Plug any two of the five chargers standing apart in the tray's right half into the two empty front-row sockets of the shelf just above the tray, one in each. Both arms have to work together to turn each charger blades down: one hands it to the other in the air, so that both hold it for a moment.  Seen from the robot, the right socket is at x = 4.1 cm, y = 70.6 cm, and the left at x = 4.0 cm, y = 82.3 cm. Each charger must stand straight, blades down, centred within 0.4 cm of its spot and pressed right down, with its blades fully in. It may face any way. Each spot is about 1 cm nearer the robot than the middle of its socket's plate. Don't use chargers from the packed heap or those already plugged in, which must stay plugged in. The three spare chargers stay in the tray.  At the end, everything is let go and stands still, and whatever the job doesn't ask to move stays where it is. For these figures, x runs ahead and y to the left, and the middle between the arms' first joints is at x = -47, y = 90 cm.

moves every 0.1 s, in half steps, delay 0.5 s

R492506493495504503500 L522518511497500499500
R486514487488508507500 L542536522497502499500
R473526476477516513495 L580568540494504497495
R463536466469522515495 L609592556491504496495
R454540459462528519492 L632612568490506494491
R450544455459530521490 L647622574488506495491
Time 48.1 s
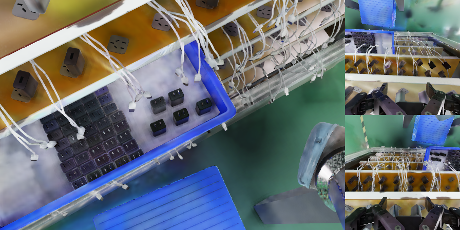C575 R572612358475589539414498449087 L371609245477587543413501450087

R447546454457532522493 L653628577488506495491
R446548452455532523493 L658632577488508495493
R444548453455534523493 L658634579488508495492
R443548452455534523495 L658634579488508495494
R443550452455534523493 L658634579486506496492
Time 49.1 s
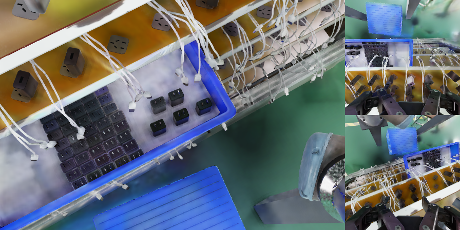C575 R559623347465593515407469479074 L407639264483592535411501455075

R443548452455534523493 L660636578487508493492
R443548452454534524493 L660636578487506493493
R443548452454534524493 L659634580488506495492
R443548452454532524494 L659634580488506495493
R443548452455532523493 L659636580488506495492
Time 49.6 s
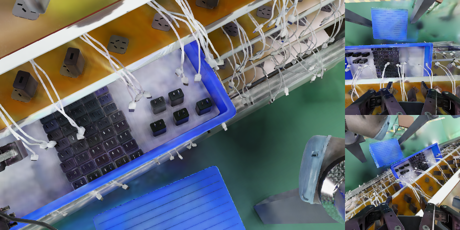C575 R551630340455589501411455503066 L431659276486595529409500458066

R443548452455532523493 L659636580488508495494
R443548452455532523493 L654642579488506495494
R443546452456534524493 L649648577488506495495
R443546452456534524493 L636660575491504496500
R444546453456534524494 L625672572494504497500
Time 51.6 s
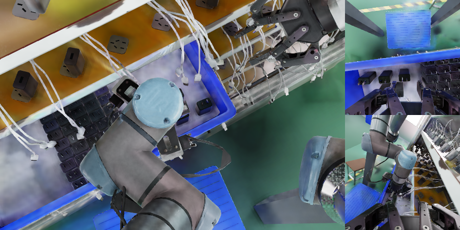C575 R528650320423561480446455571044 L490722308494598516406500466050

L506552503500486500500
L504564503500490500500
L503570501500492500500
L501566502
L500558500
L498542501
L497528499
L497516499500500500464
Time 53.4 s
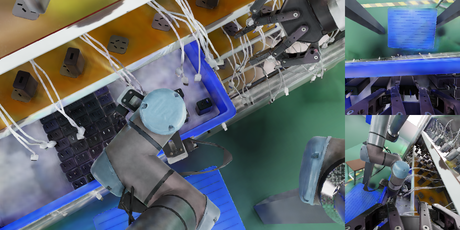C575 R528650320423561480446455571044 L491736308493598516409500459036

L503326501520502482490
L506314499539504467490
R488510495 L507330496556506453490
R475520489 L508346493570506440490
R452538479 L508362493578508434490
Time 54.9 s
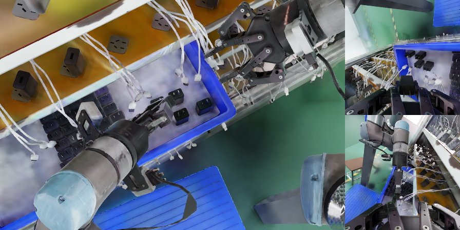C575 R515660315424561481446455571044 L494689308541561567426566486036

R492508493 L498486497510500492490
R495504496 L499492498
R496502497 L500496500
hold
hold
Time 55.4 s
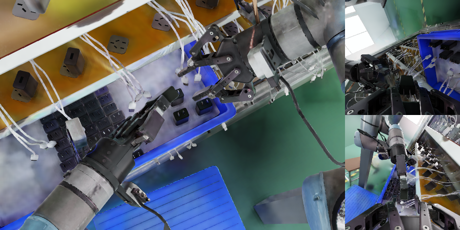C575 R505668310423561481446455571044 L494676306555524580446584512036

hold
hold
hold
R493506499
R485512497
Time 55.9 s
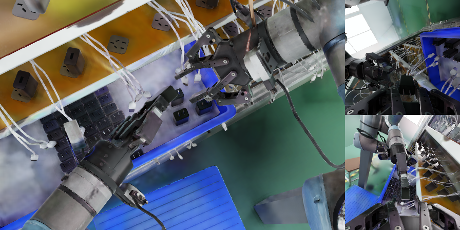C575 R504669310423561480446455571044 L493675306556520581449585515036

R471524493
R458532491
R449540487
R444544486
R449542487
R455538489
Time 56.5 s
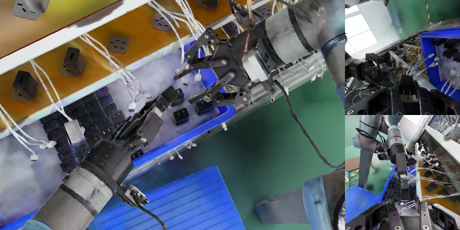C575 R503670309423561480446455571044 L494675306556520581448584514036

R467526491
R478518494
R487510498
R495506498
R497504499500500500465
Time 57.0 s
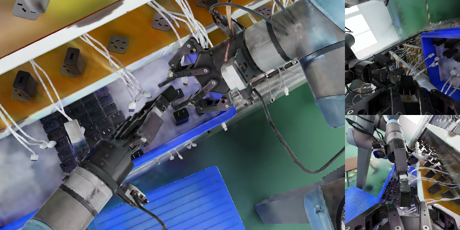C575 R496675308423561480446455571044 L494675306556520581448584514036

R498502501500500500465
R500502500500500500465
hold
R500500500500500500478
R500500500500500500485
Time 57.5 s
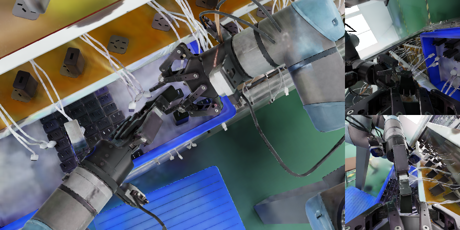C575 R493678307423561480446455571044 L494675306556520581449585514036

R500500500500500500485
R500500500500500500485 L500500500500502500514
L500500500500502500513
L484494475500500500513
L467488454500500500513
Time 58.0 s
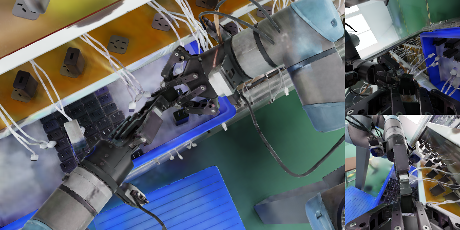C575 R492678307423561480446455571025 L494675306556520581449585514036

L436494426486498512513
L412502407474494524500
R504496511515496494490 L399528417453490542500
R509492520528492489490 L395550431438488557500
R515486535555484479490 L395568447425486567500
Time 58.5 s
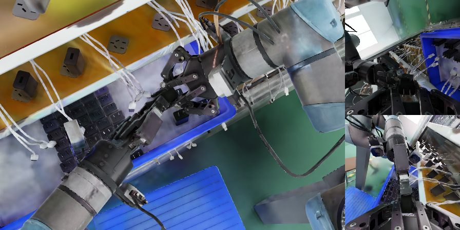C575 R492678307423561480446455571025 L493675305556520580449585514043

R519480547574478472490 L392578455419484573500
R524476555589472466490 L392584458415482577500
R526472563599470463490 L388586459411482582500
R526470568604468460490 L394578463415482577500
R526468570606468459490 L399570463420484574500
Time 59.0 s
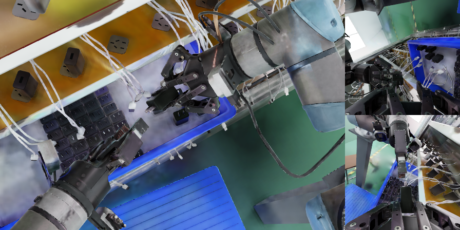C575 R493678308425564482444453568025 L482677294549541577436577499049

R524468576607468458490 L418550468436486558500
R522468580607468458490 L438530475454490541500
R518472586607466458490 L458514482472494527500
R514476591606466459490 L476504490485496515500
R507484604606468459490 L488500495495498507500
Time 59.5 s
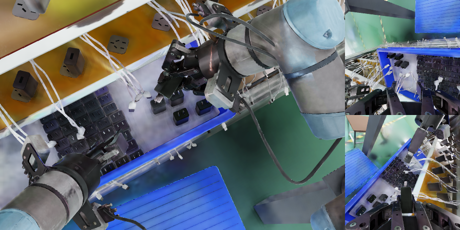C575 R497676316439579505427441534025 L470689290524578557417547471049

R501494612606468459490 L493498499
R491504627602470461490
R482514636598470462490
R481516625584474467490
R478516613573478471490
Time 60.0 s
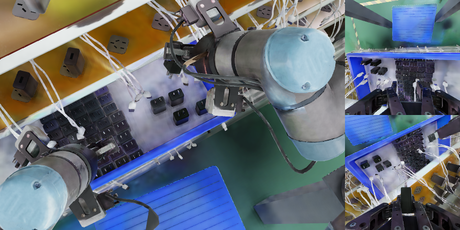C575 R500672329452577541413452488025 L461694286504593538411521459049

R485514579551486481490
R492510551532492487490
R497506527518496492490
R499502514509498495490
R499500507
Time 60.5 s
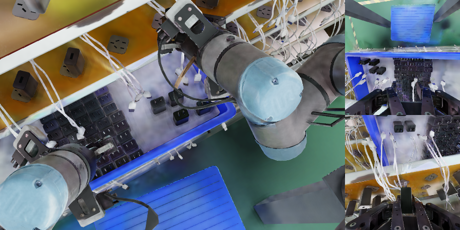C575 R498672347456557569411485456025 L460694286503593537411519458049

hold
hold
hold
hold
hold
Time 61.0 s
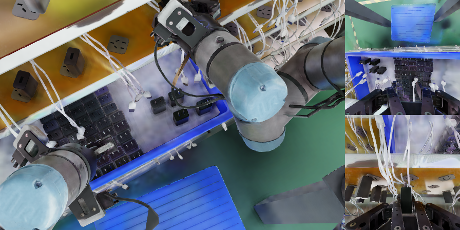C575 R496674355456547577413499451025 L460693287503593538411520459049

R501508497
R501516497
R501522497
R501528497
R501528497
R501530497
R502528499
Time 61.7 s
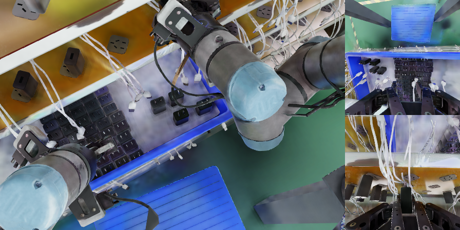C575 R496674356457547577413500451025 L460693286503593538411520459049

R502528499
R500526500
R499524498
R499518498
R501514497
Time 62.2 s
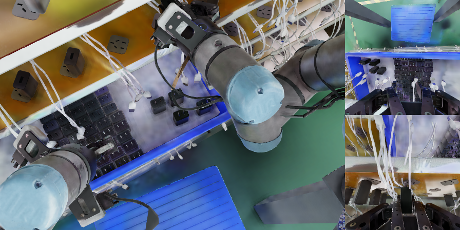C575 R496678356457547577413500451025 L460694286503593538411520459049

R501508497
R501508497
R501508497
R501508497
R500500500500500500490
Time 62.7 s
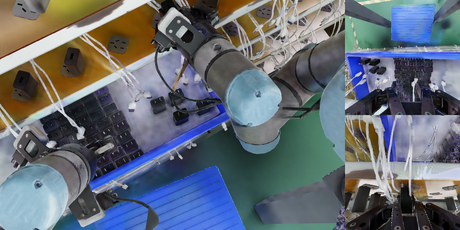C575 R496681356457547577413500451025 L460694286503593538411520459049

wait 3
R500500500500500500520
R500500500497500499520
R512484480497500499520
R523468460497500499520
R547442432483504507513
